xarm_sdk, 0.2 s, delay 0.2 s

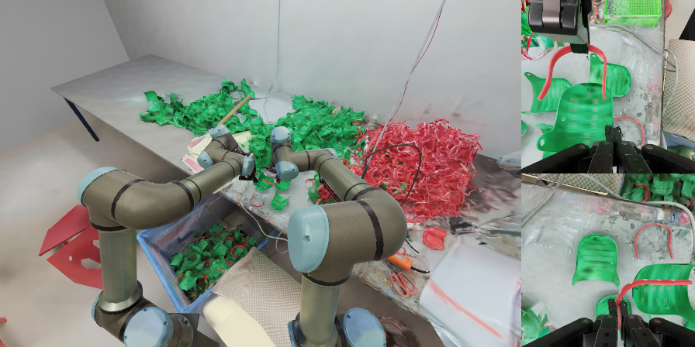R 608 -101 168, 16 -1 -99, 45 89 6, 5. L 622 18 149, -13 -46 -88, -90 43 -10, 2. Camera -89 -36 959, 68 2 -73, 1 -100 -3
right.set_servo_cartesian([608.3, -100.9, 168.1, 176.4, 8.7, 152.7])
right.set_gripper_position(46)
left.set_servo_cartesian([622.2, 18.4, 149.4, -173.7, -27.9, -118.6])
left.set_gripper_position(20)

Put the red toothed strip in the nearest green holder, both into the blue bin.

right.set_servo_cartesian([610.3, -93.3, 158.4, 176.7, 8.8, 152.9])
right.set_gripper_position(0)
left.set_servo_cartesian([622.2, 18.5, 149.5, -173.7, -27.9, -118.6])
left.set_gripper_position(0)
